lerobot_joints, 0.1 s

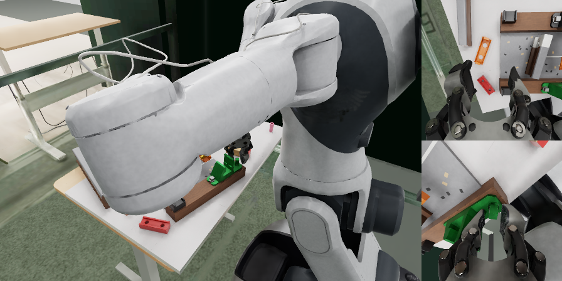R joints 1 -84 -35 -107 150 16 -59, 206 3 73, 0 -1 -100, -77 -64 0, 25. L joints 5 -9 10 -126 4 30 -37, 391 286 216, 49 -13 -86, -25 -97 0, 55. Camera -114 660 698, 44 -67 -60, -83 -55 0
{"right_j1.pos": 1.0, "right_j2.pos": -83.5, "right_j3.pos": -35.2, "right_j4.pos": -107.3, "right_j5.pos": 149.5, "right_j6.pos": 16.5, "right_j7.pos": -59.3, "right_grip.pos": 21, "left_j1.pos": 4.6, "left_j2.pos": -9.3, "left_j3.pos": 10.4, "left_j4.pos": -125.7, "left_j5.pos": 3.8, "left_j6.pos": 29.8, "left_j7.pos": -37.5, "left_grip.pos": 45}

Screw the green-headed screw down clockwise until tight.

{"right_j1.pos": -0.4, "right_j2.pos": -82.2, "right_j3.pos": -33.9, "right_j4.pos": -107.5, "right_j5.pos": 152.6, "right_j6.pos": 10.0, "right_j7.pos": -61.3, "right_grip.pos": 20, "left_j1.pos": 4.6, "left_j2.pos": -9.3, "left_j3.pos": 10.4, "left_j4.pos": -125.7, "left_j5.pos": 3.8, "left_j6.pos": 29.8, "left_j7.pos": -37.5, "left_grip.pos": 46}
